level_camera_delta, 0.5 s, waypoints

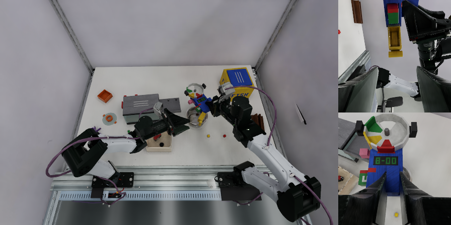R 172 716 481, -49 24 84, 87 6 49, 16. L 62 743 383, 90 -1 43, 0 -100 0, 60. Camera 966, -2 86 51, 100 2 0

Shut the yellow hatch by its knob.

R513497508502507496484 L528503504499502500501
